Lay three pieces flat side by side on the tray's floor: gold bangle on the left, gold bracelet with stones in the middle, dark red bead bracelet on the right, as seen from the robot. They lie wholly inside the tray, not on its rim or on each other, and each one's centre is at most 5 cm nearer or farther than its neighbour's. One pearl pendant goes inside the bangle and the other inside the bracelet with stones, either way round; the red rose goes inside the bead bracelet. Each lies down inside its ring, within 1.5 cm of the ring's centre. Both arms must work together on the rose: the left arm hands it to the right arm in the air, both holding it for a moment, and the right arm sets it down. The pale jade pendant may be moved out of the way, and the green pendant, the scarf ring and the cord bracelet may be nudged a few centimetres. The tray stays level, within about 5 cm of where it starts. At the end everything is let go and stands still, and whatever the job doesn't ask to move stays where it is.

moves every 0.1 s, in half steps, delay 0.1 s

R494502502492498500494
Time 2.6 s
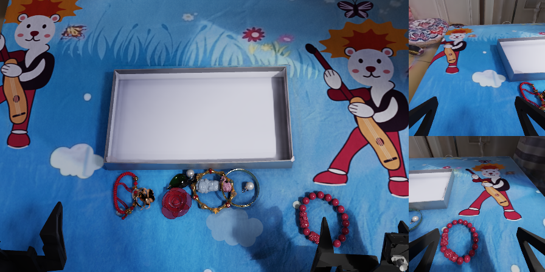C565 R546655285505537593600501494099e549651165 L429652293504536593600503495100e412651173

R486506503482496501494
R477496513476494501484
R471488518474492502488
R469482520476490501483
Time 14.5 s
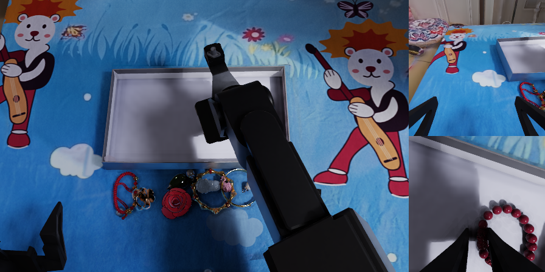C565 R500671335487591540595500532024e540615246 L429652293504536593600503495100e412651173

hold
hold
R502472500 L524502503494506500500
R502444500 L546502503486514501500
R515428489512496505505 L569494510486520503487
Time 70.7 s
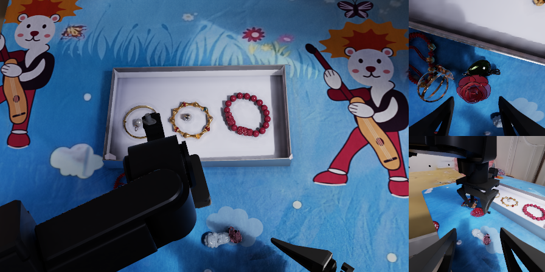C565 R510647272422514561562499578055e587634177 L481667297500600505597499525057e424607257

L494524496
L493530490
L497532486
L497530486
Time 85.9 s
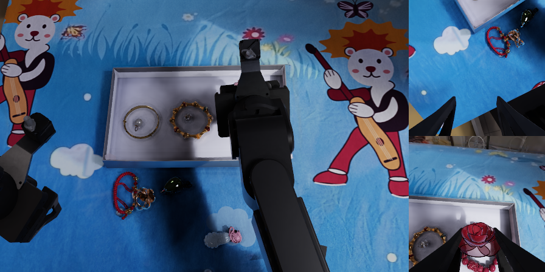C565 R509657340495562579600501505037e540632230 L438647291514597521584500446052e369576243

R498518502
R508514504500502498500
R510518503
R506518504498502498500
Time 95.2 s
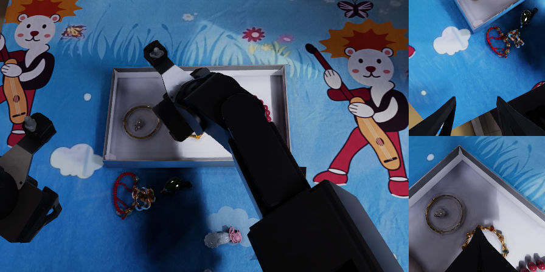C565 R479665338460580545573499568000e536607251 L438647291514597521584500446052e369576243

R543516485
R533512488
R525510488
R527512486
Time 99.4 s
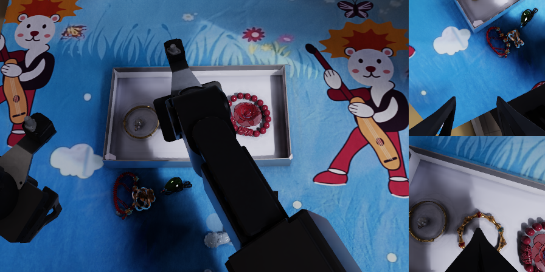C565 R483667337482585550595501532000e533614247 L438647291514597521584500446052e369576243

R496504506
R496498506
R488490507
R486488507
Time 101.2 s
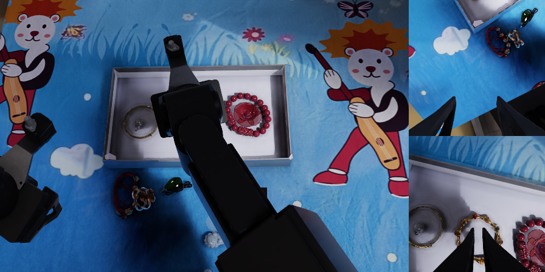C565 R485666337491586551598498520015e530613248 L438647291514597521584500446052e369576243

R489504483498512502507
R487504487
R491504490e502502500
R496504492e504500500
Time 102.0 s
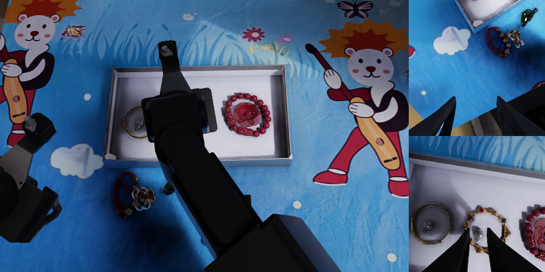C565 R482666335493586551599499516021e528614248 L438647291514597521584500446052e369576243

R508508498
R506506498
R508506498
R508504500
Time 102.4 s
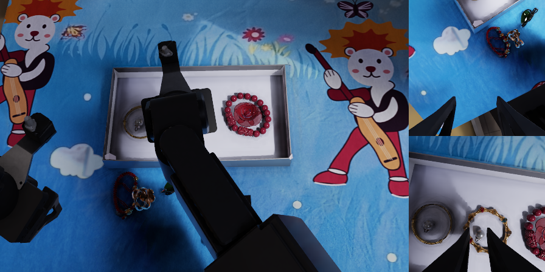C565 R482666335493586550599499516021e529614248 L438647291514597521584500446052e369576243

R504502500
hold
hold
hold
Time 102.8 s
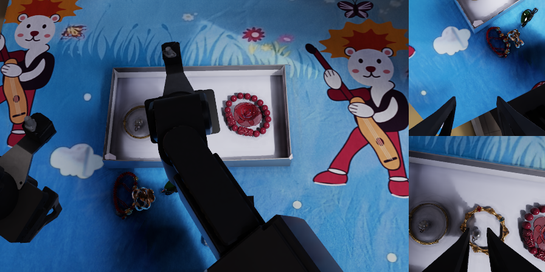C565 R483667335493586550599499515021e529614247 L438647291514597521584500446052e369576243

R498506500
R498512500
R500518498502500500500
R500520494
R498524492
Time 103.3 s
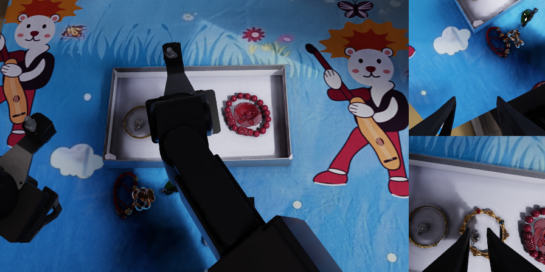C565 R483667335493585552599499515021e529614247 L438647291514597521584500446052e369576243

R498522496
R498518496
R496512496
R492506496e498492506
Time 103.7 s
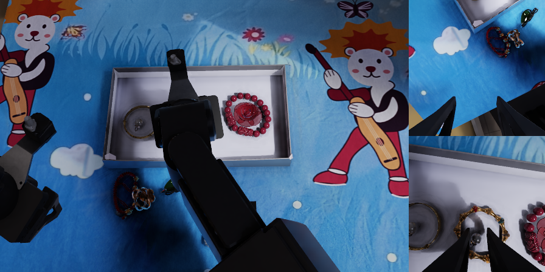C565 R485671335494585552599498515021e529615247 L438647291514597521584500446052e369576243

R492506496e498492506
R498498504
hold
hold
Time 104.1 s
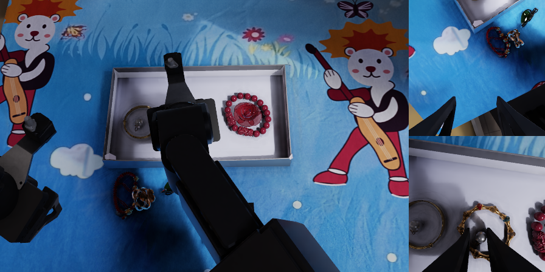C565 R483671334492585552599500515021e529615247 L438647291514597521584500446052e369576243

hold
hold
hold
hold
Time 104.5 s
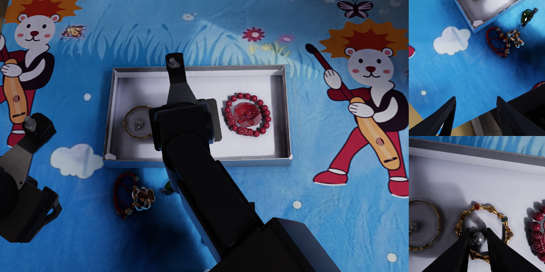C565 R484672334493585551599499515022e529614247 L438647291514597521584500446052e369576243

R498498500500500502485
R498498500500500502485
R498498500500500500494
R496498500
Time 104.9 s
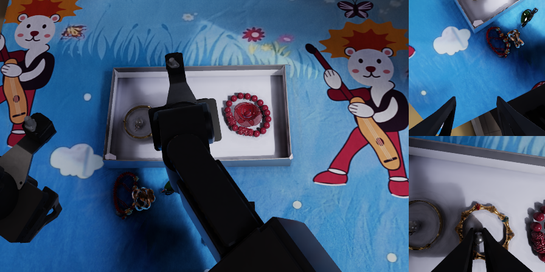C565 R483672334493586551599499515012e529614247 L438647291514597521584500446052e369576243

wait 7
R500492502
R500486504
R503486510
R507490514
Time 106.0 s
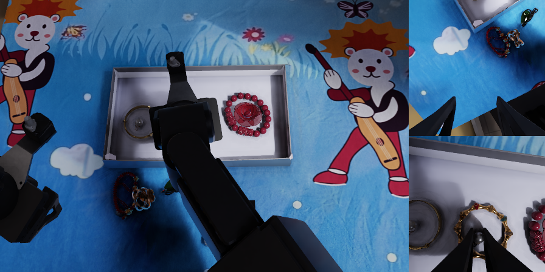C565 R484671335493586551599499515012e529613248 L438647291514597521584500446052e369576243

R511494513
R513504509
R510512507
R506508504
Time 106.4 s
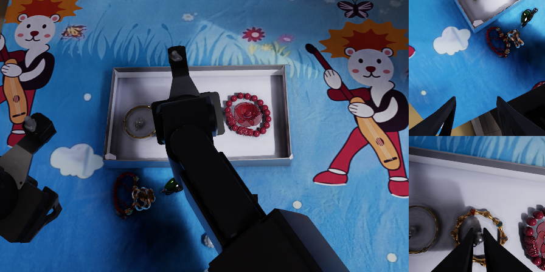C565 R486671336493586551599498515012e529612249 L438647291514597521584500446052e369576243

hold
R494498500502500502514
R494498500502500502509
R494498500500500502505e502494504
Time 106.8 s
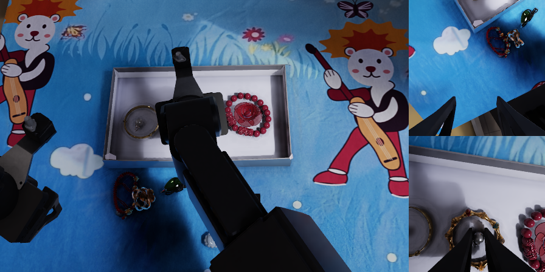C565 R486672337494586551599498515021e529612249 L438647291514597521584500446052e369576243

R494498498e502494504
hold
R504500502
hold
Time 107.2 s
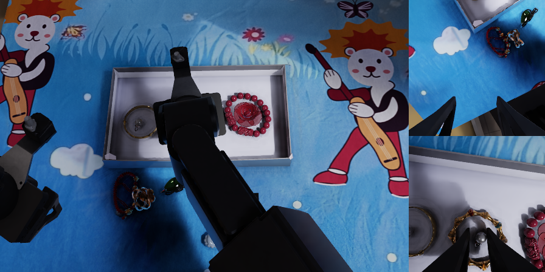C565 R485672336493586551599499515021e529611249 L438647291514597521584500446052e369576243

hold
hold
hold
hold
hold
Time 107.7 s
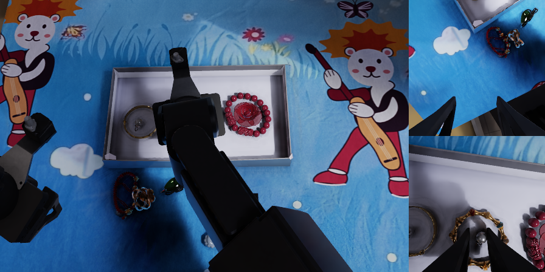C565 R485672336493586551599499515021e529611249 L438647291514597521584500446052e369576243

hold
R502470502
R502442502
R524420495508498502500
R549416483514498501500
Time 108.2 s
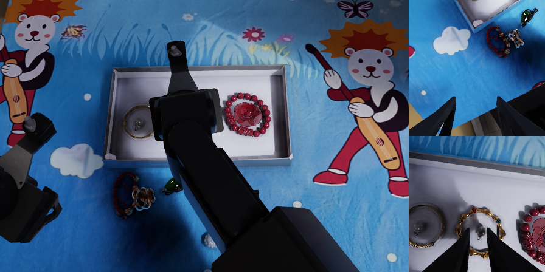C565 R485662336493586551599500515021e534612248 L438647291514597521584500446052e369576243

R566450470516500503510
R565496454512500501510
R557512447508498502506
R536504466
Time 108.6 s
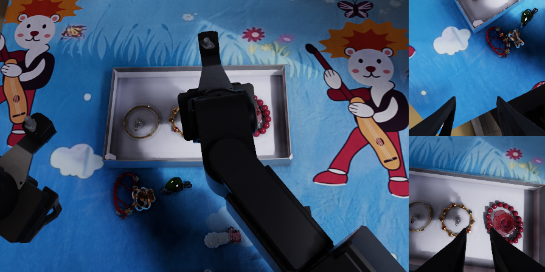C565 R498655330492580559599499514030e549617243 L438647291514597521584500446052e369576243

R542496471508500502507
R550496465510502501507
R569504454508502502505
R556508469
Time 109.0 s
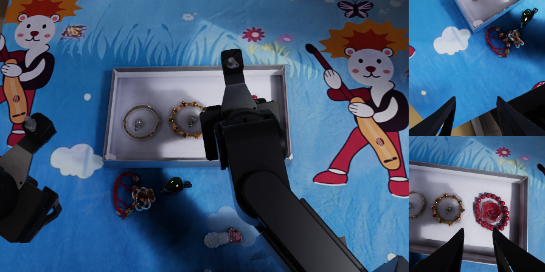C565 R507654324491577564599499515037e559621235 L438647291514597521584500446052e369576243

R550498471508502502508
R550494465510502503507
R567502452508502502500
R560508468506504500500
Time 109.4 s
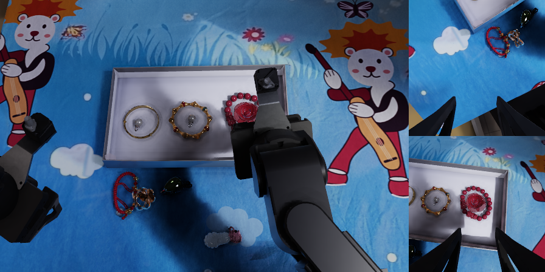C565 R517653318491572568599499514043e569624227 L438647291514597521584500446052e369576243

R552500471506502502508
R544496467508500504508
R554502463508502502505
R556508467
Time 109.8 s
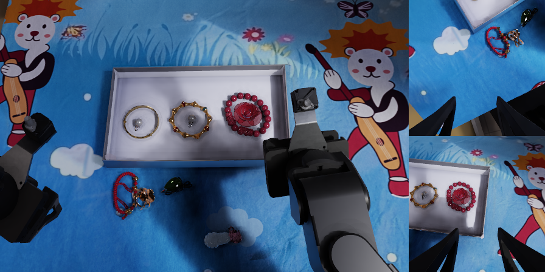C565 R527651313491567573599499513050e577625219 L438647291514597521584500446052e369576243

R533504478502502500500
R523500483504500500505e512510471
R523504483502502500505
R531508482
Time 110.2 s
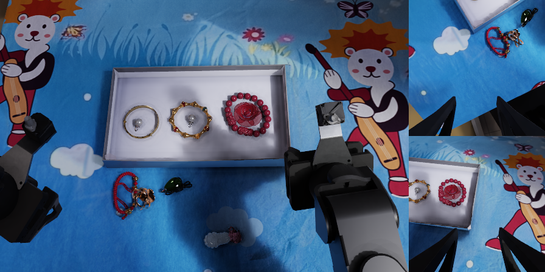C565 R531651310490566575599500513054e581626214 L438647291514597521584500446052e369576243

R527506484502502500500
R525504486
R523510483
R521506485500502500500
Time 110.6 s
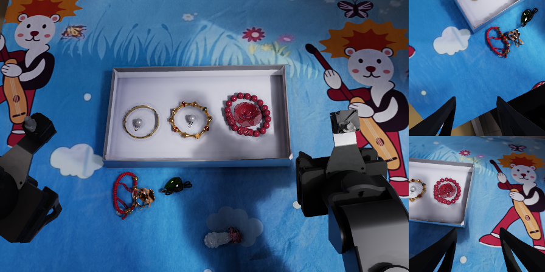C565 R534651308491565576599499512054e584626211 L438647291514597521584500446052e369576243

R523504487
R517508489
R514510491
R508508494
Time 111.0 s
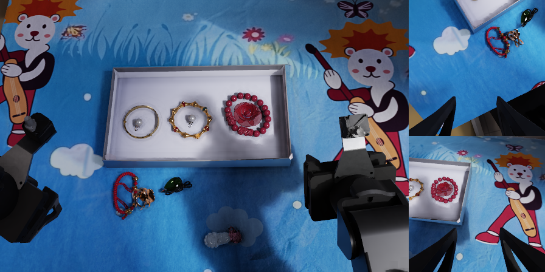C565 R536650308491564577599499512054e585626209 L438647291514597521584500446052e369576243

R508510494
R508508494
R508508494
R508508494
R506504498
R504502500
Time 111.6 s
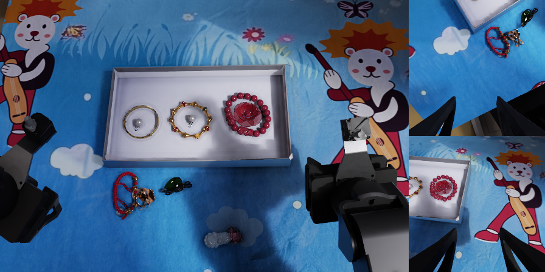C565 R537651307492564576599499512054e585626208 L438647291514597521584500446052e369576243

hold
hold
hold
hold
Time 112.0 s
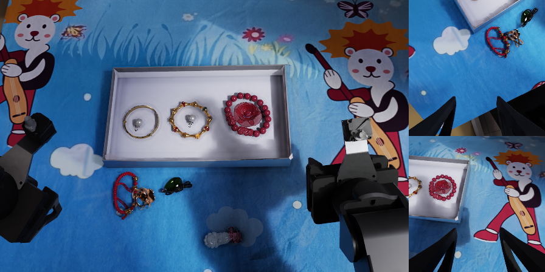C565 R537651307491564576599499512054e585626208 L438647291514597521584500446052e369576243

hold
hold
hold
hold
